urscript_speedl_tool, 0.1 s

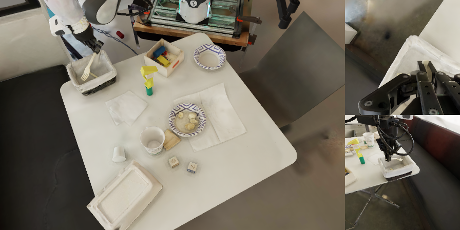R -319 750 684, 7 98 18, 87 3 -49, 8. Camera 890, 0 89 45, 100 0 0

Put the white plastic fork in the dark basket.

speedl(in_tool([-0.012, 0.003, 0.072, -0.04, 0.00, 0.00]), a=5)
rq_move(255)
